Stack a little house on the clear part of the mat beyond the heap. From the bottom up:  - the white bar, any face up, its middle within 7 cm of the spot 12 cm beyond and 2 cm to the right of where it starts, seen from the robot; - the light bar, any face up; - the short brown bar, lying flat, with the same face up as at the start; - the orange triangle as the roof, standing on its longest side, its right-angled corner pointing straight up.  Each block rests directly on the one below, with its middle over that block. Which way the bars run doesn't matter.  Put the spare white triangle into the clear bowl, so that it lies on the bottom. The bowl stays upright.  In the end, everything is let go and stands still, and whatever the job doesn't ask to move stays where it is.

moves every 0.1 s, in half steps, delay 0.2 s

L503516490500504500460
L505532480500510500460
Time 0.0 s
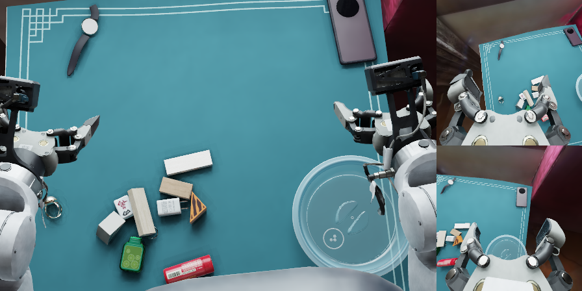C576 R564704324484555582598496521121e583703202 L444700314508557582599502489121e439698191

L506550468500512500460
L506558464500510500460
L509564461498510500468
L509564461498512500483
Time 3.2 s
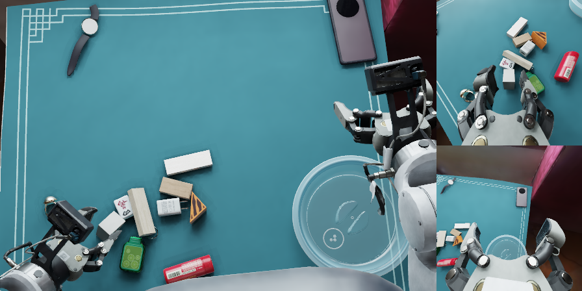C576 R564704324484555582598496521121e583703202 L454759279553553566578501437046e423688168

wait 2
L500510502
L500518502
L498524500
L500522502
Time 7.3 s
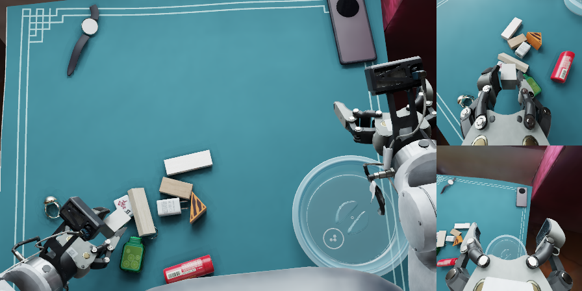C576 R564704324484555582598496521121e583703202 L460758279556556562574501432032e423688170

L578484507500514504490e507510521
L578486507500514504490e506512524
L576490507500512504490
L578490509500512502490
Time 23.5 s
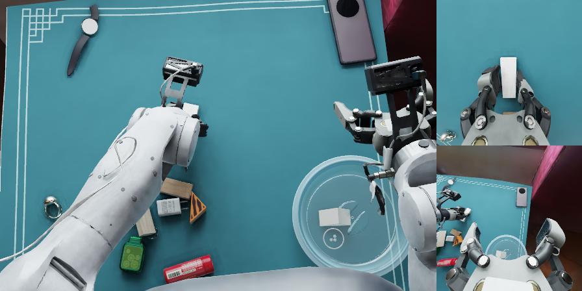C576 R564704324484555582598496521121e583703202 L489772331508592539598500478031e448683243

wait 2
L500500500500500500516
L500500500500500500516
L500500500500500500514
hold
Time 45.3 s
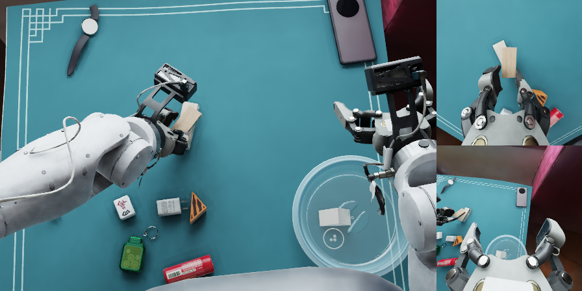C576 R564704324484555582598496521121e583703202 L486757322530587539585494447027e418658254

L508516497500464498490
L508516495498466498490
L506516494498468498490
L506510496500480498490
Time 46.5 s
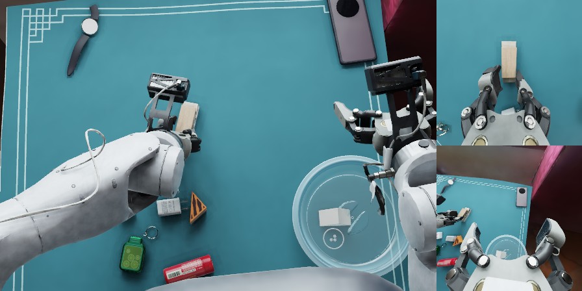C576 R564704324484555582598496521121e583703202 L487763323514587548598494483027e424669251

L502502496
L502502496
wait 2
L502500498500500500540
L500500498500500500540
L500500500500500500540
L498502500500500500527
L498500500500500500513
L498500500500500500505
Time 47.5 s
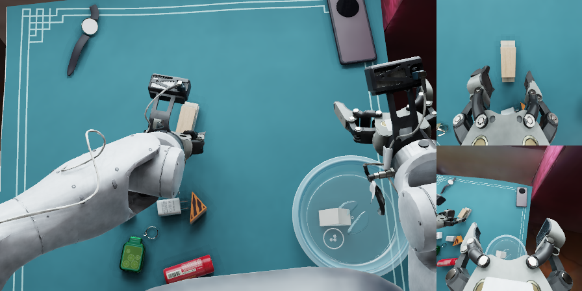C576 R564704324484555582598496521121e583703202 L488763323514587548598493483071e424669251

hold
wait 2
L502484494
L503468486500502502500
L504466474495516510500
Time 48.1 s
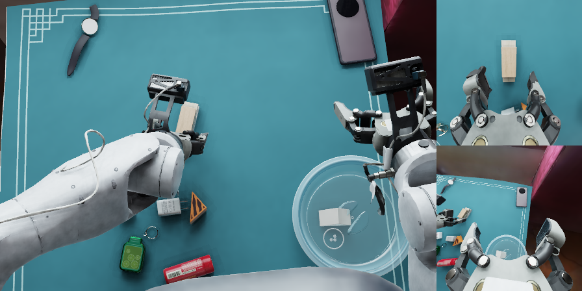C576 R564704324484555582598496521121e583703202 L487763322514587547598493483079e424668251

L505472464491528515500
L507480458489532519500
L507484456489530519500
L509490455489532517500
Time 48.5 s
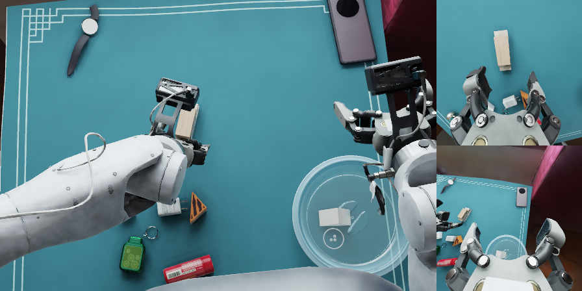C576 R564704324484555582598496521121e583703202 L488758316513590541596499470079e421663253

L509494455489532517500
L507496456491532519500
L509498459491532519500e517486513
L507500462489532517500e519488513
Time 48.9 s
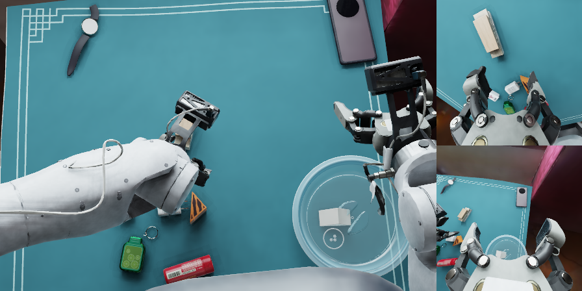C576 R564704324484555582598496521121e583703202 L490757306509595530586507450079e422657257

L506500466489530517500
L504500474489530519500
L504502478489532517500
L501502484491532517500
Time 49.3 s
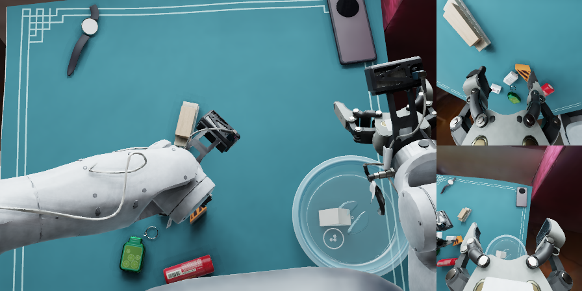C576 R564704324484555582598496521121e583703202 L491757297503598520571512431079e427654261

L499502484491530519500
L501502486491530519500
L501504490489530519500
L499504490489530519500e538504505
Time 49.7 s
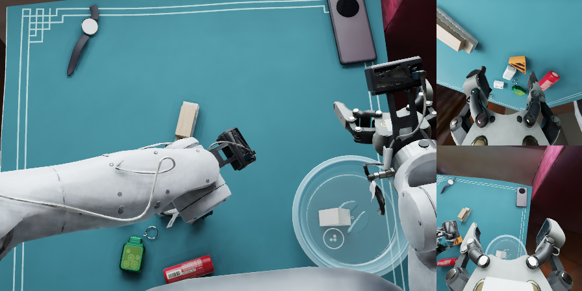C576 R564704324484555582598496521121e583703202 L492757293494599511552513415079e434651264

L499504492491530517500e538508503
L503510486489530517500
L501512488489530517500
L500508494495518512500
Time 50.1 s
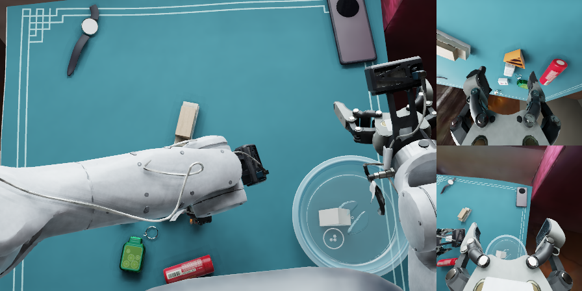C576 R564704324484555582598496521121e583703202 L492758290483598505530510405079e442651265

L498506498495516510500
L496510494491522513500
L498510496493518512500
L498510498493518512500
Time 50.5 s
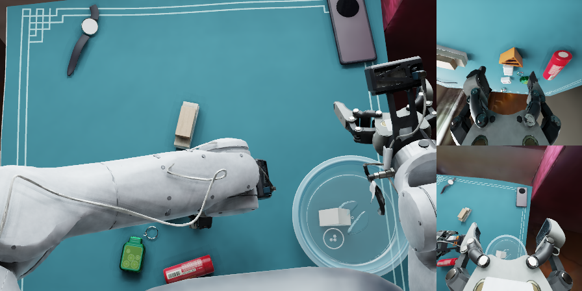C576 R564704324484555582598496521121e583703202 L492760289475597503513506401079e449652265

L496512500493522516500
L498510498495518512500
L500506498498508506500
L498502502
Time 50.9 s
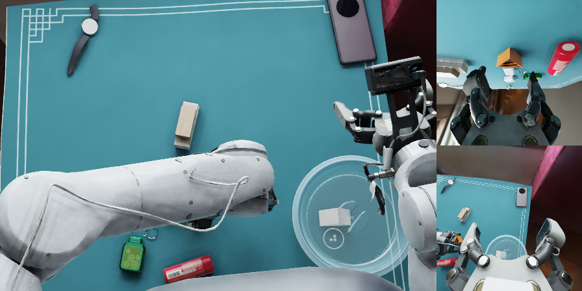C576 R564704324484555582598496521121e583703202 L491762288467594502499501400079e455654264

hold
hold
hold
hold
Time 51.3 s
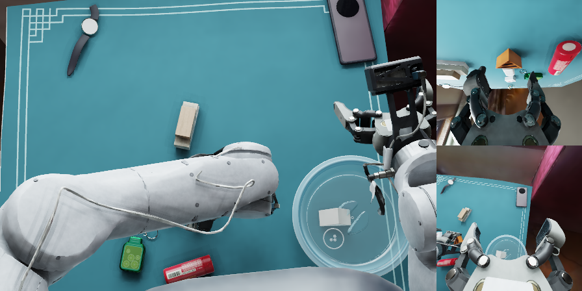C576 R564704324484555582598496521121e583703202 L491762288466594502497501400079e457655264

hold
L498510500
L496520500
L494526500
L496524500
L498522500
L498518500
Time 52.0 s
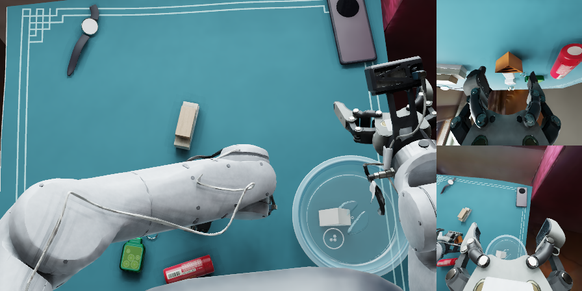C576 R564704324484555582598496521121e583703202 L490766288465594502497500400080e458657263

L498516500
L498514500
L500514500
L500514500
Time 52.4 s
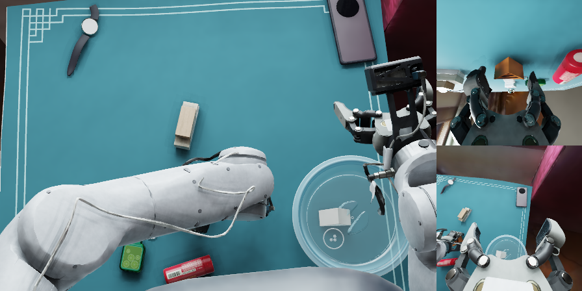C576 R564704324484555582598496521121e583703202 L490769288465594502497500400080e459659261

L500512500
L500506500
hold
hold
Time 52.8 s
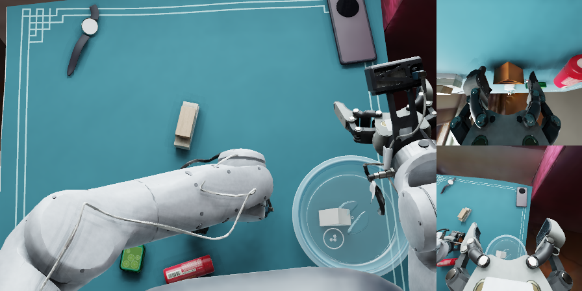C576 R564704324484555582598496521121e583703202 L490772288465594502497500400080e460661260

hold
L500500500500502500460
L500500500500500500460
L500500500500500500460
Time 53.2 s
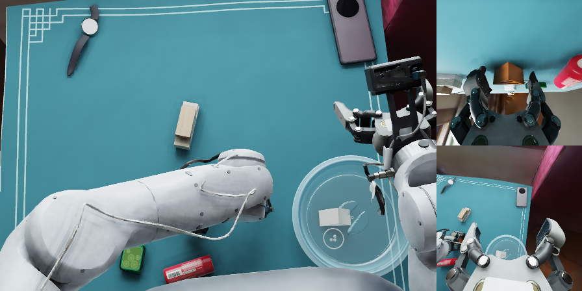C576 R564704324484555582598496521121e583703202 L490772288465594502496500400073e460661260

L502500500500500498460
L502500500500500498460
L502500500500500500460
L500492500
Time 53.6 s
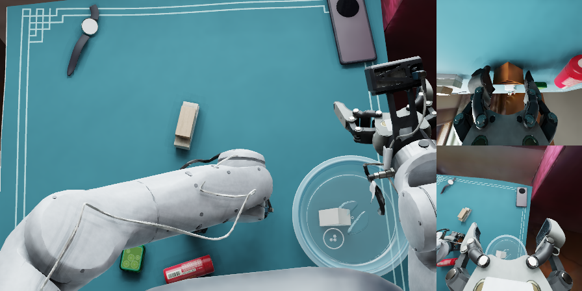C576 R564704324484555582598496521121e583703202 L490772288465594502496500400064e460661260

L500484500
L500470502
L502460504
L502474504
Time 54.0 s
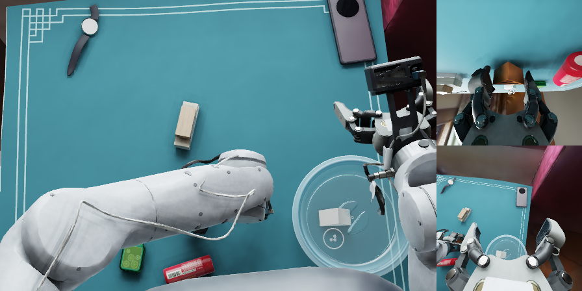C576 R564704324484555582598496521121e583703202 L490770287465594502495500400064e459660261

L502490506
hold
hold
hold
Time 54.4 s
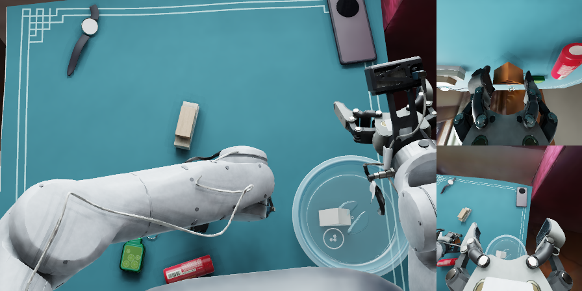C576 R564704324484555582598496521121e583703202 L490766288465594502495500400064e456656263

hold
L502486504509490489490
L501476508518480477490
L496470522520480473490
L498468532520480475490
L499474542520480475490
L499480546520480473490
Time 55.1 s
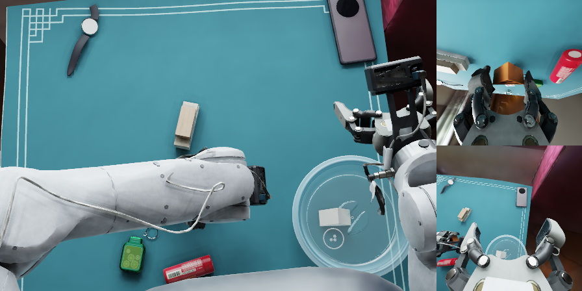C576 R564704324484555582598496521121e583703202 L490762291479597509510512401064e446652265

L497488548520478473490
L497490548520478475490
L497494546520480475490
L497498546520480473490e453522479
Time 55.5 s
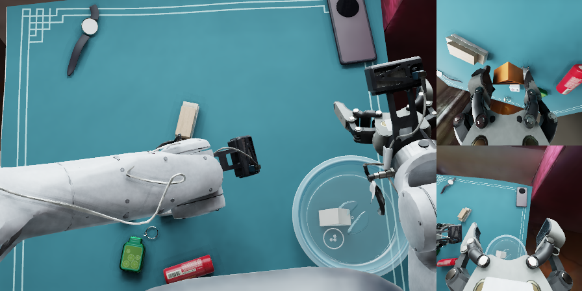C576 R564704324484555582598496521121e583703202 L490759299493598520526521406064e436650265

L495502546518478473490e458528477
L497504544518478473490
L497502544520478475490
L495504542520478475490
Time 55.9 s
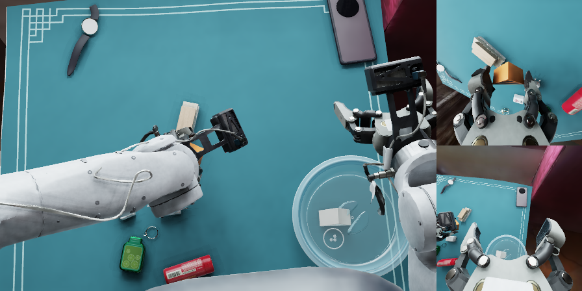C576 R564704324484555582598496521121e583703202 L490758311509593537546529416064e427653261

L495504538518478475490
L494506534518478475490
L496506530520478473490
L496508524518478475490
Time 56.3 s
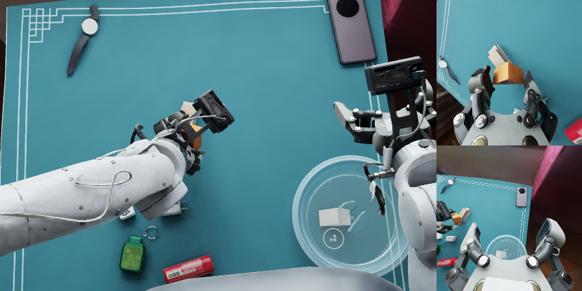C576 R564704324484555582598496521121e583703202 L490757320519583552564530429064e422659256

L495508520518478475490
L497506518518478473490e495550460
L495508514518476475490e499554456
L495508512518476475490
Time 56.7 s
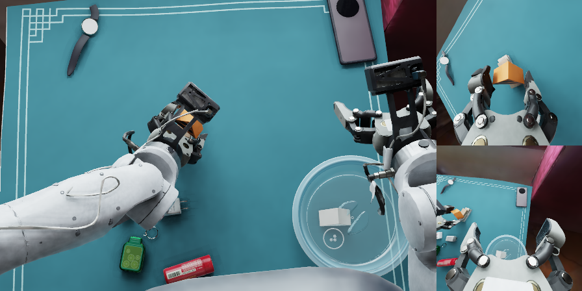C576 R564704324484555582598496521121e583703202 L490757326524570567579526444064e420666250

L499510510518478473490
L497512510518478473490
L498516506518478475490
L498518502518478475490
